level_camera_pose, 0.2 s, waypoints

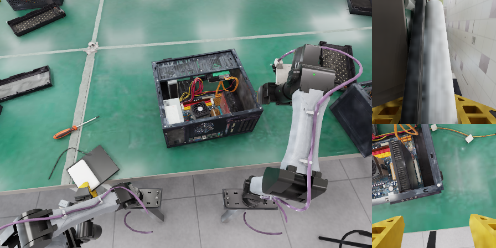R 279 574 435, -4 88 47, 100 4 -1, 61. L -427 855 211, -17 0 99, -2 -100 0, 32. Camera 876, -2 86 51, 100 3 0
R570643359496588547600504499061 L393714303483500599498400500032

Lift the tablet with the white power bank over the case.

R566643359479586547597523500060 L393713303483499599496400498000
